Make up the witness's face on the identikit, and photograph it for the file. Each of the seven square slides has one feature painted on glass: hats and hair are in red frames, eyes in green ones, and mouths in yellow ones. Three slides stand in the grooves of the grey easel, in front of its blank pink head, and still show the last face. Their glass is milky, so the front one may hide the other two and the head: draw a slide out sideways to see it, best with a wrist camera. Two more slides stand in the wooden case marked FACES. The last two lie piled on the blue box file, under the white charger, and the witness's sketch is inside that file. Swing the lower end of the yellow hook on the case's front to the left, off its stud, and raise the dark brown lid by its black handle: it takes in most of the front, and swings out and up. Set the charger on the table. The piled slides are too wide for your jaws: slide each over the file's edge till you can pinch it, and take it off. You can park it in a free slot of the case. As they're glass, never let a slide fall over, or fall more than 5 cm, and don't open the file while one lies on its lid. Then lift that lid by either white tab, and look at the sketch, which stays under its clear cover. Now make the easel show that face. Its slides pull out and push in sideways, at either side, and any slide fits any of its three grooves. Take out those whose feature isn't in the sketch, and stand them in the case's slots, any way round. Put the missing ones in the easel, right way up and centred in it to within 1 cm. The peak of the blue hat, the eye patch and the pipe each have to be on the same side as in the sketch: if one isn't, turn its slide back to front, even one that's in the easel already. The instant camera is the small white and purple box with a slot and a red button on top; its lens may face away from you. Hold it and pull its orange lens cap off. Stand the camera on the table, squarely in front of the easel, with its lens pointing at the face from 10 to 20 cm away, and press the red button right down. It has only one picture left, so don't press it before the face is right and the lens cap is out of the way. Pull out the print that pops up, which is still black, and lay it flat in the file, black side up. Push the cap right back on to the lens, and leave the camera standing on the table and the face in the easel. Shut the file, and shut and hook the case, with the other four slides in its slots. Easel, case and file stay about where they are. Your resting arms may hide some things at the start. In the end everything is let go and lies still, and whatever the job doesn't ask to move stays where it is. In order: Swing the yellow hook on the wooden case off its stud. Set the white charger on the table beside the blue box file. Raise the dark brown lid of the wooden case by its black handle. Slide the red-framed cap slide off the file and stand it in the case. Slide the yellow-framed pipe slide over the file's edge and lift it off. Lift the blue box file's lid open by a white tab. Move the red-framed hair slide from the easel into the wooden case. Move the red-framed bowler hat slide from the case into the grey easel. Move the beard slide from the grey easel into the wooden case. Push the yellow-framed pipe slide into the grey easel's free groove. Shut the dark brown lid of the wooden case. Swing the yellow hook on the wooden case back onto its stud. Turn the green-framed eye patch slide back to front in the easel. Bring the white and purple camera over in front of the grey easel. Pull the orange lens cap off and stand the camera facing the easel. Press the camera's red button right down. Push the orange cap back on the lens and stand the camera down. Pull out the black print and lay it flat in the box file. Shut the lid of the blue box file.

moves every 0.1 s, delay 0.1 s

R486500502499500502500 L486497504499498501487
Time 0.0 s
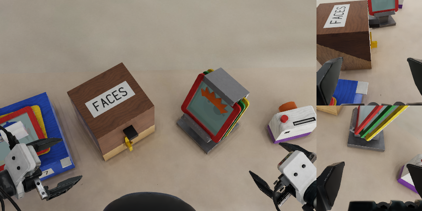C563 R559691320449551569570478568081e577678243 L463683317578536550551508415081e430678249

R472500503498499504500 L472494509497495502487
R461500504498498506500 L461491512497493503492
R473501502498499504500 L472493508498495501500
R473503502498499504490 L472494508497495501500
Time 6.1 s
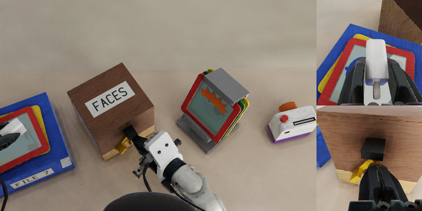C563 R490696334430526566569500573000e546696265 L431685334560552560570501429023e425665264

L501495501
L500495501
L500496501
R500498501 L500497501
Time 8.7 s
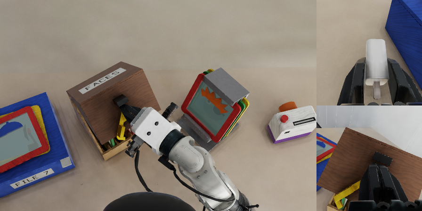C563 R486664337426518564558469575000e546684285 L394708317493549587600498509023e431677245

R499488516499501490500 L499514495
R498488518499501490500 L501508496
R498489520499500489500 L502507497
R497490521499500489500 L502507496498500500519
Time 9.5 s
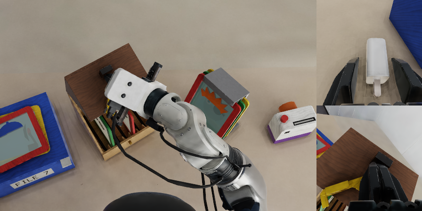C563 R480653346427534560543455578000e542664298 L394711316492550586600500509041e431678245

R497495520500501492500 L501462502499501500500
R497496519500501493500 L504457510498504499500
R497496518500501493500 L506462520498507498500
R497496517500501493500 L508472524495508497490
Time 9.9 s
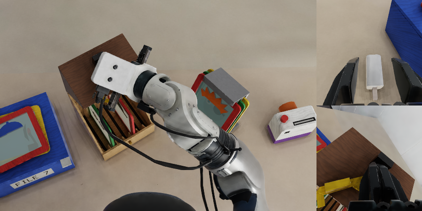C563 R477651351429540558537452579000e539656300 L395699319495553585600501505041e428672247

R497496517500501494500 L509476526494509497490
R500498513500501496500 L514482528491509497484
R503499509 L518484530491510498489
R505500506 L522491531490510499494
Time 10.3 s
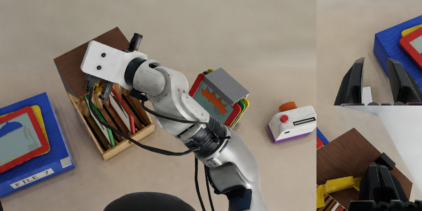C563 R474650353430544556533450580000e536652301 L400689331507558581600501491022e424664257

R506498505501503499500 L524497531489510499500
R509492505502503500500 L525505529488510500489
R513488504503503501500 L523510526486511502489
R514484503503502503500 L521512523485511504483
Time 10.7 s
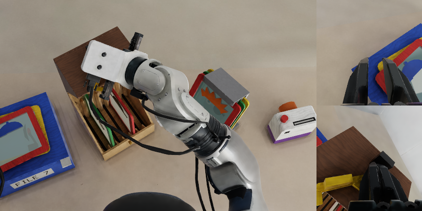C563 R475649354431543558533449579000e537651301 L412686345519565574597499475012e426658272

R515482502504502503500 L520512522485512504488
R512489503502502502500 L509513510488507504500
R508494503 L498510500492502503500
R506498504 L495506495496499502500
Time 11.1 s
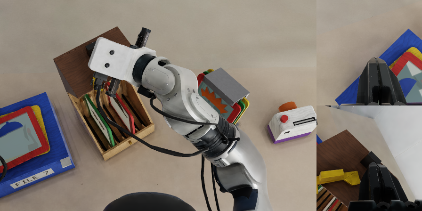C563 R478645353430540559534446577000e539651301 L417689350524574562594499465000e430656283

R506498504
R506498504 L501497502
R506498504 L500496502
R505499503 L500497502
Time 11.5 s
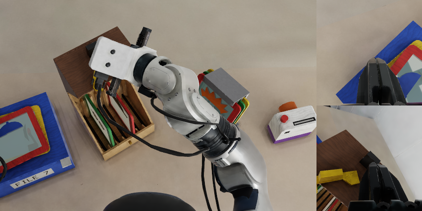C563 R478645354430539560535446577000e539651301 L417689350524575562594499465000e430656283

R503500503
R502500502
hold
hold
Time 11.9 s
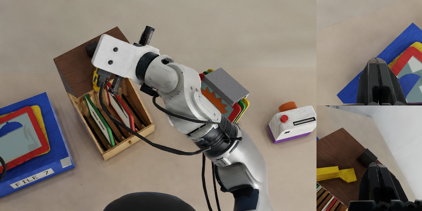C563 R479645354431540560536447577000e541652301 L417689350524575562594499465000e430656283

hold
R511499489504500503500 L500508500
R521498478507500506500 L500516500
R527495467510499507500 L500520500
R525491462512498508500 L501519502
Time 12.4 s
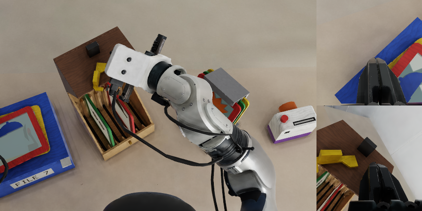C563 R486646349430533563540444573000e546657299 L417694350523576561594499466000e431657283

R519490464514496506500 L501511502
R512491466514495504500 L500504501
R502492471515494501500 L507500496
R496495474515493499500 L514500492
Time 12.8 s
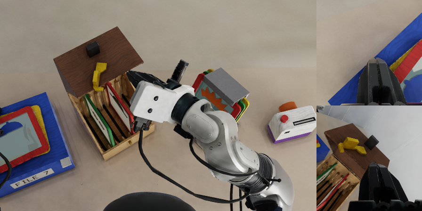C563 R492644338426519565539435565000e555665295 L417697350522575562594500466000e430660282

R492500477516493497500 L521500489
R489508477515492496500 L524500489
R485517478515492496514 L519501492499501497500
R482523478514492495513 L513501495499501497500
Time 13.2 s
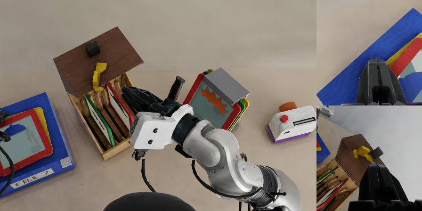C563 R489645331422511561532422554003e558669292 L422696347521575563594502466000e428661277

R476535478515492494510 L507498497
R473544478515491494500 L505495497
R470552478515491494500 L503496497
R470555478515491494500 L501497498
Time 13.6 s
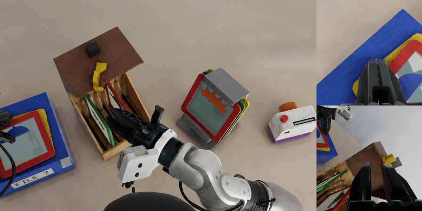C563 R481659325417507556522412542013e559675288 L424696346523575562594500466000e427661276

R470557475516491493513 L505497496
R470558471516490493513 L510498493
R470557469518489493507 L514498491
R470557467520488494500 L516499490
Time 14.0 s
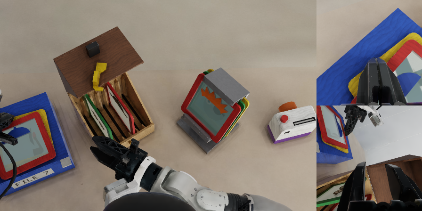C563 R471678318413504549510404525026e556681284 L426695344522575563594501466000e427662274

R470557469522488493500 L512499493
R470558470522488493500 L507499496
R480540479514492495500 L503500499
R492521488506496497500
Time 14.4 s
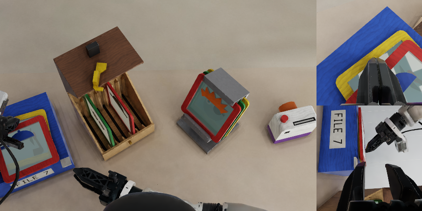C563 R461695309407500538500400501026e550684284 L429695343522575562594501466000e426663272

R498506492
R498502493
R498501494
R498501494
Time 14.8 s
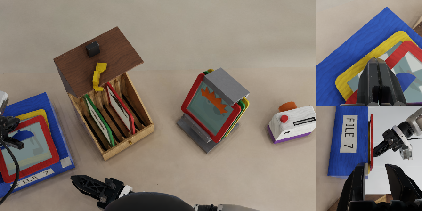C563 R461697309407501537499400499026e549685283 L429695343522575562594500466000e426663272

R498500495
R498500496
R499499498
hold
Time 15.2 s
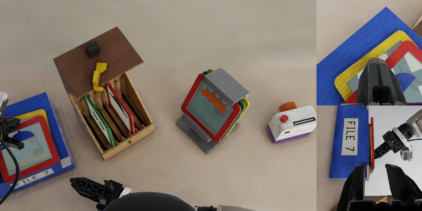C563 R461697308407501537499400500026e548685283 L429695343523575562594500466000e426663272

hold
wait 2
L512500507500503500500
L521500513500505499500
L520500513500506500500
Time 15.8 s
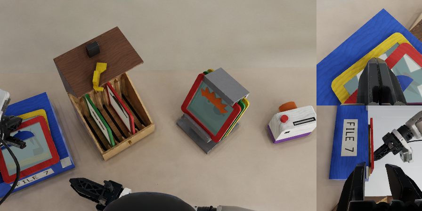C563 R461697307407501537499400500026e548685283 L434695345527574562593498462000e427663274

L507501506499503502500
L499501502
L503500498500502501500
L508500493500504501500
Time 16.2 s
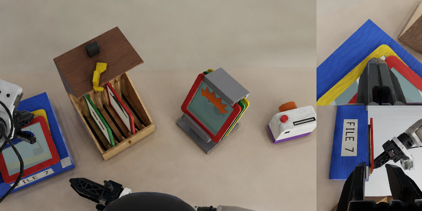C563 R461697307407501537499400500026e548685283 L436695346528575560591498460000e428663276

L508500494500504501500
L509500493500504500500
L509500493500503500500
L509501492499504500500
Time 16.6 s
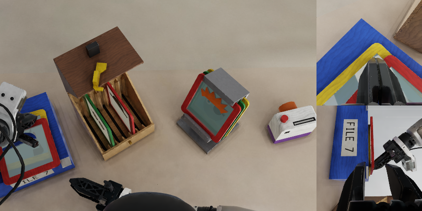C563 R461697307407501537499400500026e548685283 L439695344530574560589500455000e428664275

L506501494
L505501495499502500500
L506502494499503500500
L507502493499503500500
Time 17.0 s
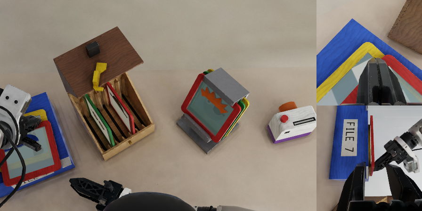C563 R461697307407501537499400500026e548685283 L441694343532574559588500452000e427664273

L507502493499503500500
L505502494
L503503496
L501503497
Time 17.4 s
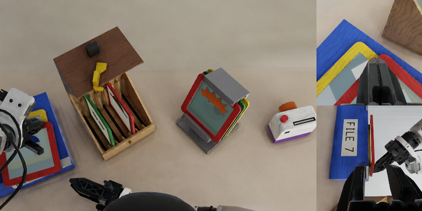C563 R461697307407501537499400500026e548685283 L443694341534574558586500450000e427664272

L499502498
L499503498
L499503498
L499503498
L499502498
L499502498
L499502499
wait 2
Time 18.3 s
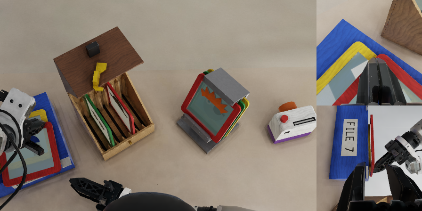C563 R461697307407501537499400500026e548685283 L443694341534574558586500450000e427664272

hold
hold
L499496499
L500491499
L500491498496501495540
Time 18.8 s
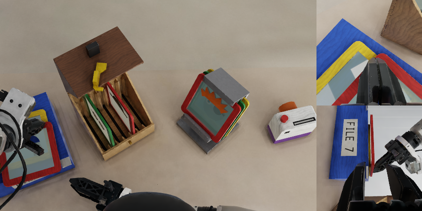C563 R461697307407501537499400500026e548685283 L443694340534575557587499450000e427663273

L501491500493502489540
L500491502492501486534
L499491502493501485515
L497497502497501491500
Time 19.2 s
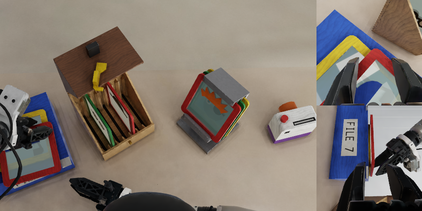C563 R461697307407501537499400500026e548685283 L444694338547576545584477451044e427661275

L495502503501501497500
L497501503
L498500503
L503499499
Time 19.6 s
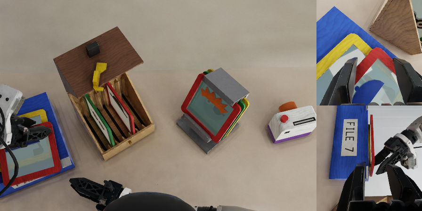C563 R461697307407501537499400500026e548685283 L443694339550574545583475450044e427660276

L506499496
L506498497
L508498496
L509498496
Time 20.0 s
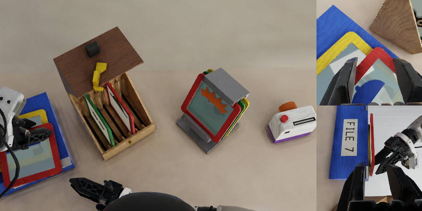C563 R461697307407501537499400500026e548685283 L444694338548575546584477450045e427661274

L509498495
L510498495
L510498495
L510498495
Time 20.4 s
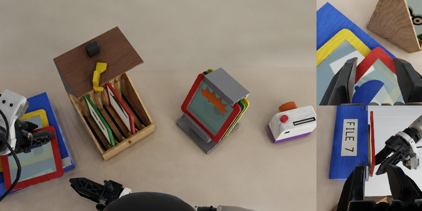C563 R461697307407501537499400500026e548685283 L445694336547575546584478451045e426661273

L509499497
L507499499
L506499500
L505499500
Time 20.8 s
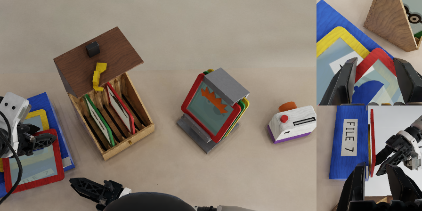C563 R461697307407501537499400500026e548685283 L446694335547575546584477451045e426662272

L505498500
L504498501
L503499501
L502499501
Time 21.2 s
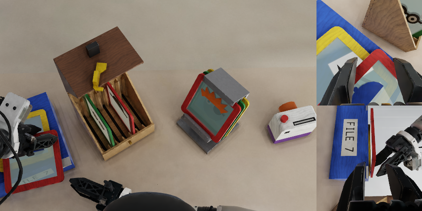C563 R461697307407501537499400500026e548685284 L447694334548575545583476450045e426662272

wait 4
R498500504500493500500
R496500507500486500500
R492502511499482499500
R491503512498483499500
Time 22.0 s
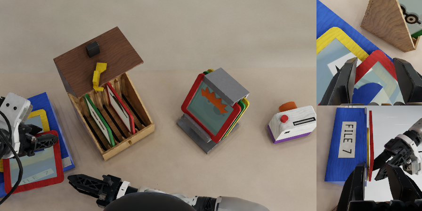C563 R459697310403501524499400498026e546682287 L447694334549574545583476450045e426662272

R484502509497489500500
R480503507497495500500
R486502506
R495502507
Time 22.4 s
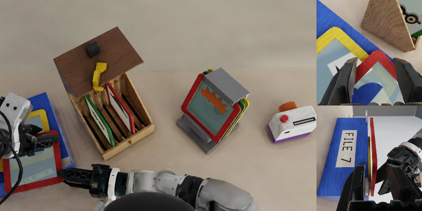C563 R453697311401501513499400501026e539678291 L447694334549574545583476450045e426662272

R500500505500501500475
R500499504500500500475
R499498502500500500488
hold
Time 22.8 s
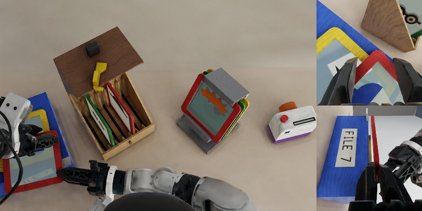C563 R453697312401501513499400501005e537678291 L447694335549574545583476450045e426662272

hold
hold
L494492509
L488485518
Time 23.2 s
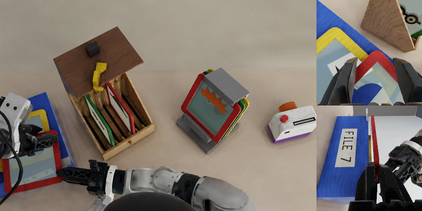C563 R453697312401501513499400501005e537678291 L448694335551574544582474449045e427661274

L485487517
R505492500 L483496515501498502500
R509485499 L485501513
R510480497 L485498517502499502500
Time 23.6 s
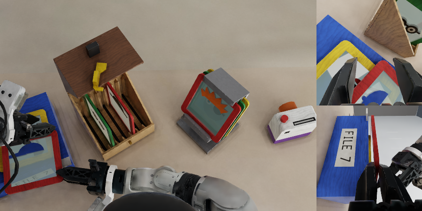C563 R454696312401503513497400501005e539677292 L445691341551573545582473449045e428659278

R508480498 L487500514
R505485498 L490500509
R502490499 L491500508
R501494500 L492498509
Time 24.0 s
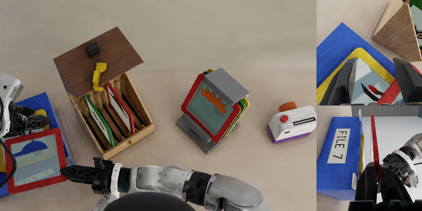C563 R456692311401503513497400501005e543676292 L442692344551574544582473450045e430658282

R501496501 L492497511
R501496501 L491498510
R501496501 L492498509
R501497501 L492498509
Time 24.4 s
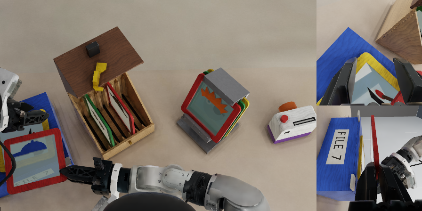C563 R456691311401503513498400501005e543676292 L441692347551573545582473450045e432657285

R501497501 L493498506
R501498501 L495498504
L496497503
L497496503
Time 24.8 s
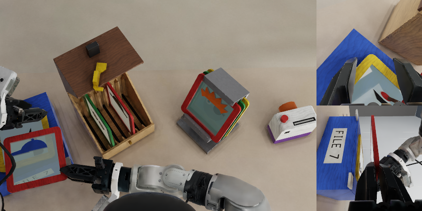C563 R456691311401501513499400501005e544676292 L440692348551574545583473450045e433657286

L498496503
L498496503
L498497502
L498498501
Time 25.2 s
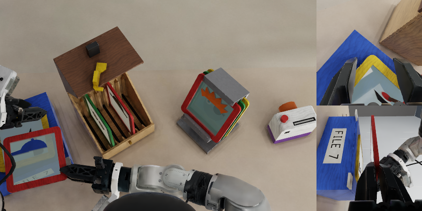C563 R456691311401501513499400501005e544676292 L440691349550574545583475449045e433656286

hold
hold
R516497491490502506497
R532493481480503512497
R538488478474505516497
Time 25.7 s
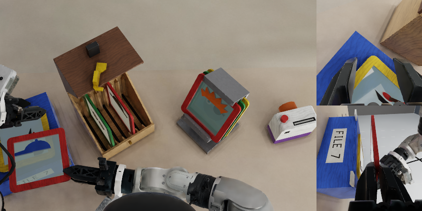C563 R463692310402498518504401512005e549678289 L440691349550574546583475449045e433656286

R533483480474504517497
R531485490474506516497
R531488496473507514497
R533492500471507513497
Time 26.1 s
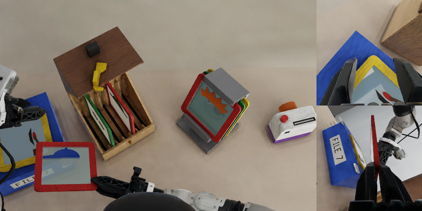C563 R475688306405487530525412541005e561683279 L439691349550574546583475450045e433656286

R534494502470508513497
R538497499469508512497
R541499495468507511497
R546500490468507511497 L500507501
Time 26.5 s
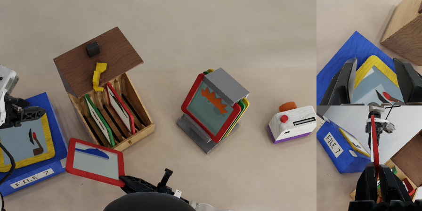C563 R490689307412489547542436564005e571681269 L439691349550574546583475450045e433657286

R547500487468507512497 L499515501
R541499489473508512497 L500513502
R535498493477508512497 L501506502
R526499498482508511497 L506501496
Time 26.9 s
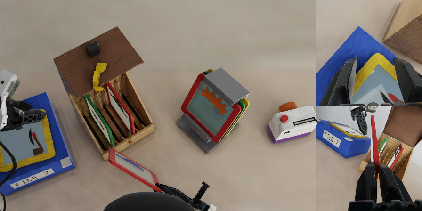C563 R506690304420497559557466575005e579674259 L439695349549574546583476450045e432658285

R522501502485509509497 L511501490
R517502509488510509497 L517499486
R516504514488512509497 L519498486
R514505529488517512497 L519499485
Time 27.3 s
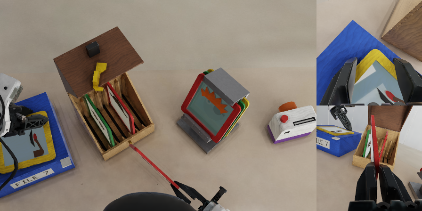C563 R514690308429498570569483570005e580673257 L441695345548575547584478450045e430660281

R512507540488521515497 L519500484499501498500
R506506532491515509497 L518500483
R501504518493507501497 L518501482
R492498513493501495497 L518502482
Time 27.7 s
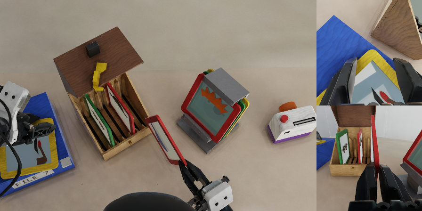C563 R517691320444498583583499556005e577677260 L446695340548574548583479449045e428662276

R484493516491499494497 L517502481
R479490522488499492497 L512502487497500498500
R477491526485499490497 L508502492497500498500
R476491527483499490497 L504502497
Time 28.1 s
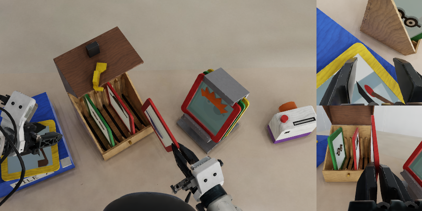C563 R511685329445510583583498555005e576674269 L449694336548575546583478449045e427663273

R476492527483499490497 L503503498
R477492528483500489497 L503503498
R479492530483500489497 L503503498
R490498520488501492497 L502503498
